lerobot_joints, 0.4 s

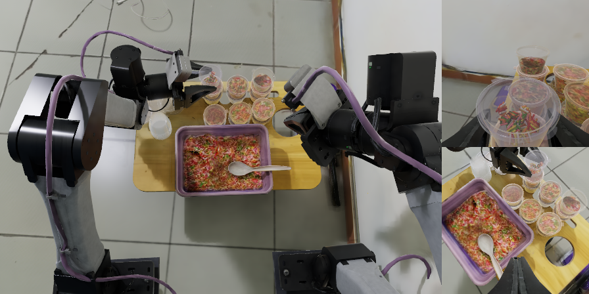R joints 4 62 61 -57 -28 -37, 251 -135 242, 43 50 -75, 75 -66 -1, 0. L joints -9 132 61 55 71 16, 426 4 88, 17 -98 -9, -99 -17 0, 44. Camera 60 1 727, 30 -3 -95, -4 -100 2
{"right_j1.pos": 3.5, "right_j2.pos": 61.8, "right_j3.pos": 60.6, "right_j4.pos": -57.5, "right_j5.pos": -28.1, "right_j6.pos": -36.5, "right_grip.pos": 0, "left_j1.pos": -8.9, "left_j2.pos": 132.4, "left_j3.pos": 60.6, "left_j4.pos": 54.7, "left_j5.pos": 70.8, "left_j6.pos": 16.4, "left_grip.pos": 49}

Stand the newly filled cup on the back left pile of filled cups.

{"right_j1.pos": 3.5, "right_j2.pos": 61.8, "right_j3.pos": 60.6, "right_j4.pos": -57.5, "right_j5.pos": -28.1, "right_j6.pos": -36.5, "right_grip.pos": 0, "left_j1.pos": -8.9, "left_j2.pos": 133.7, "left_j3.pos": 60.5, "left_j4.pos": 55.0, "left_j5.pos": 71.3, "left_j6.pos": 16.7, "left_grip.pos": 48}
